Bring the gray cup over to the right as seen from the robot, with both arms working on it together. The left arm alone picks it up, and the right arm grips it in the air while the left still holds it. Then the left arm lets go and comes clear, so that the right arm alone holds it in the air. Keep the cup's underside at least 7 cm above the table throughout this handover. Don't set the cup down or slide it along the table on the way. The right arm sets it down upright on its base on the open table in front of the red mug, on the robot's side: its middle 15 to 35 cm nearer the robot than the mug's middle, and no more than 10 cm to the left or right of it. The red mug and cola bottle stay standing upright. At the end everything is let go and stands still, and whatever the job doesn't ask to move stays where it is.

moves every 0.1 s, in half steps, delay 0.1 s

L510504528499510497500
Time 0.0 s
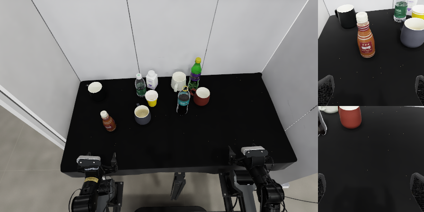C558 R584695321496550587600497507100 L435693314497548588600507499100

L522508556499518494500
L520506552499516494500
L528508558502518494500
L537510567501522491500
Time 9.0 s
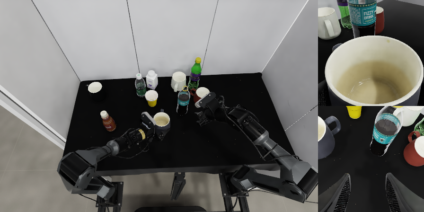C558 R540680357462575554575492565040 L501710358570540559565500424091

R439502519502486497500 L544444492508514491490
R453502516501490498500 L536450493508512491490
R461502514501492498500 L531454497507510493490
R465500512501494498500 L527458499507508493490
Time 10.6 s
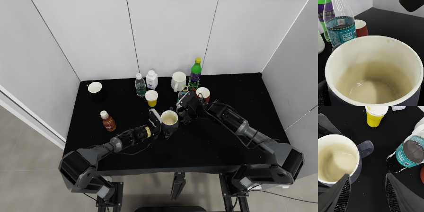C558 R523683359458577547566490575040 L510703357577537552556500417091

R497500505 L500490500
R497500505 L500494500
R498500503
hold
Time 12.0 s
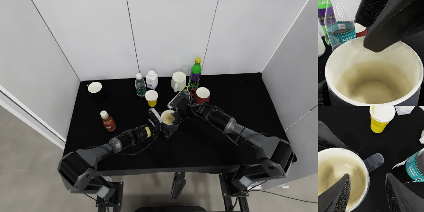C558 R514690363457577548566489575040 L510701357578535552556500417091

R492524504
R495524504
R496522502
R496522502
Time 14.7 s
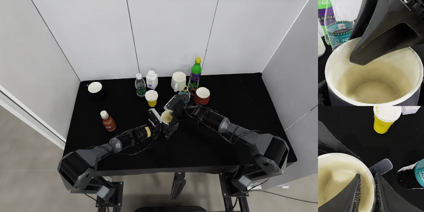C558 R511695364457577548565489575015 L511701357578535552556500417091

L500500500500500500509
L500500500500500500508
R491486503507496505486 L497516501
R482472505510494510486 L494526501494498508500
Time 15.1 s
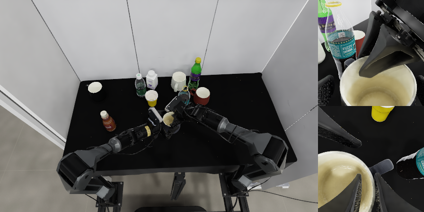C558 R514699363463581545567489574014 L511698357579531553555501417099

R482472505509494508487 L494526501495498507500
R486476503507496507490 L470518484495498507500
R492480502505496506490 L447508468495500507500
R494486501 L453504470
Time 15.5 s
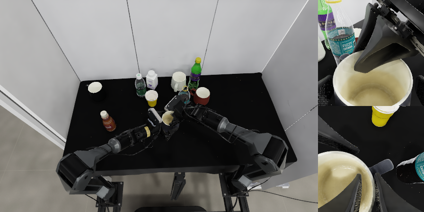C558 R512698364460579547566489574014 L508699355578533552556500417099

R497490501 L448496467
R498494499 L440492461
L438490463
L441492459
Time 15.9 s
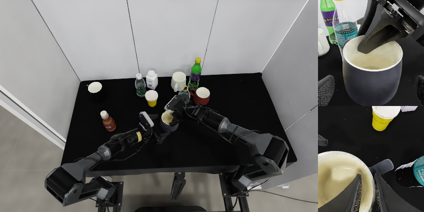C558 R512696365459577548565488575014 L500697350578534553556500417099

L440490456
R522500486500506500490 L445492457
R543500473500510500490 L454494461
R569504470498516499490 L472500474
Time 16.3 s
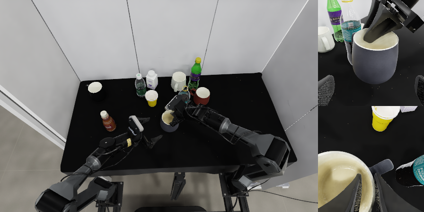C558 R513695364458577548566489574014 L491694344578533553556501417099

R583512472498518496490 L487504484
R587516475497518493490 L496508492
R593520481497518493490 L496508495
R596524488497520493490 L497506498
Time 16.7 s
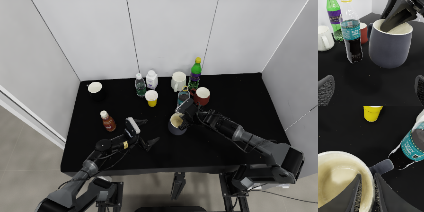C558 R524694359460576552572490569014 L489693342578533552555500417099

R598526492497520493490 L497506498
R597534494497520493490 L497506498
R595540495497520493490 L499504497
R591546495496518492490
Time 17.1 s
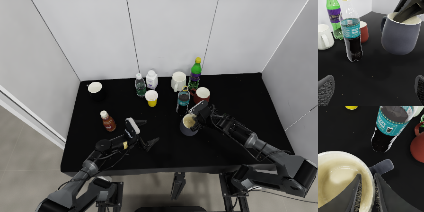C558 R542696357468576557580489559014 L488694341578534552555500417099

R581552495496516495490
R576558496498516496490
R566558496498514496490
R557564495497514498490
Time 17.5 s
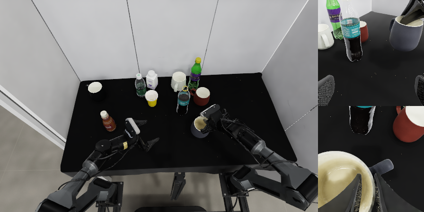C558 R554703357475577559584488552014 L488694341578534552555500417099

R547566496498514499490
R531554497498510499490
R521550498497506501490
R517544500
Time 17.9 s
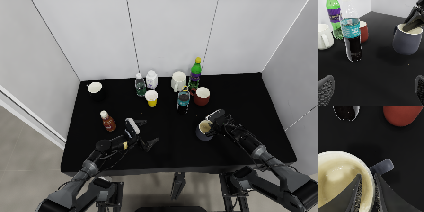C558 R561711356479577561588488546014 L488694341578534552555500417099

R513540499
R508540498
R507540497
R505538496495502497490
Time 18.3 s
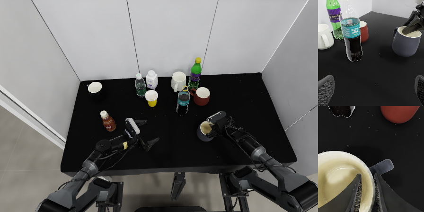C558 R562715357478575562588487546014 L488694341578534552555500417099

R505538496495502497490
R505538496494502498490
R505534496495500497490
R503532495493500495490
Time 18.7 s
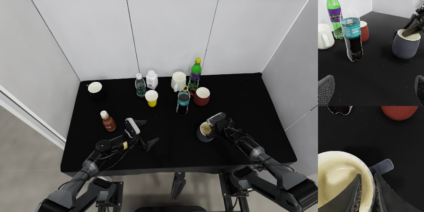C558 R562717357478575562588488545014 L488694342578534552556500417099

R505532496493500495490
R503532495492500497490
R503530495494500498490
R505526493495500497490
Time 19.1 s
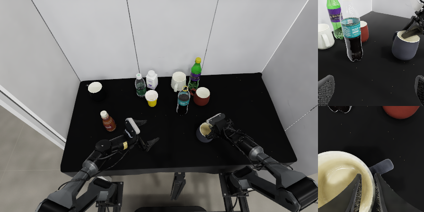C558 R562719357478575562588488546014 L488694342578534552556500417099

R505524493493500495490
R505522493492502497490
R505522493492502497490
R505522493492500497490
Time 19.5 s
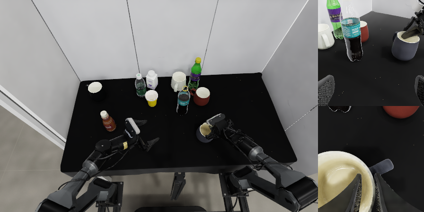C558 R562720357478575562588488545014 L488694342578534552556500417099

R505518493495500497490
R503512495
R501506498
hold
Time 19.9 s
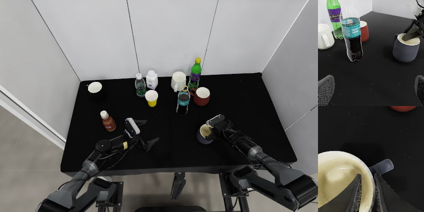C558 R563722356480577560588488546014 L488694342578534552556500417099

hold
hold
hold
R500500500500500500527
R500500500500500500527
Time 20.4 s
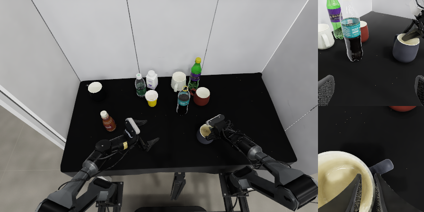C558 R563722356479577561588488545017 L488694342578534552556500417099

R500500500498500499519
R503504495
R505506496
R506508495
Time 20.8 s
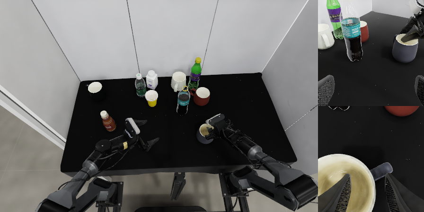C558 R562721357479576562588488545039 L488694342578534552556500417099

R505506493
R508482478
R511456466
R517424446
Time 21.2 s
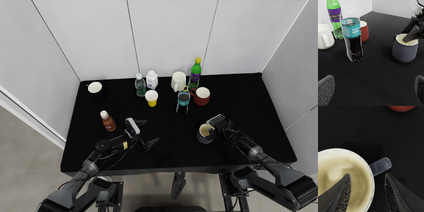C558 R564719354480577561588487545039 L488694342578534552556500417099

R521408434
R522414430
R521426434
R513456456
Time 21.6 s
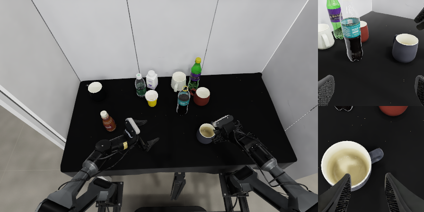C558 R567705346480576561588487545039 L488694342578534552556500417099

R508478478
R503494492
R501496498
R503496499
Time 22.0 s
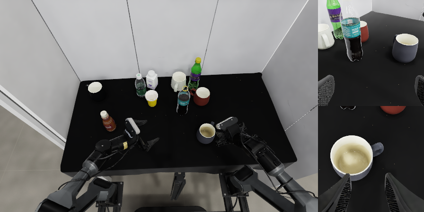C558 R568701342479577560588488546039 L488694342578534552556500417099

R503496499
R502496501
hold
hold
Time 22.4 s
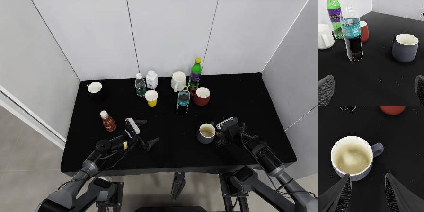C558 R568701342479577561588488545039 L488694342578534552556500417099

hold
hold
hold
hold
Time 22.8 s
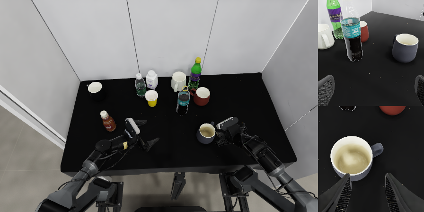C558 R568701342479576561588488545039 L488694342578534552556500417099

hold
hold
hold
hold
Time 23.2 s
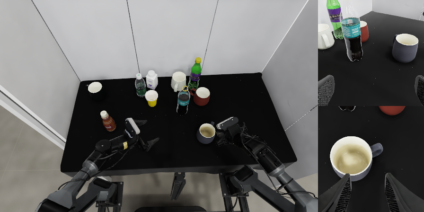C558 R568701342479576561588488545039 L488694342578534552556500417099

hold
hold
hold
hold
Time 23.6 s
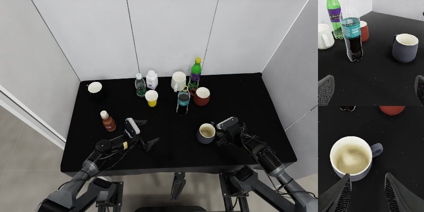C558 R568701342479576561588488545039 L488694342578534552556500417099

done
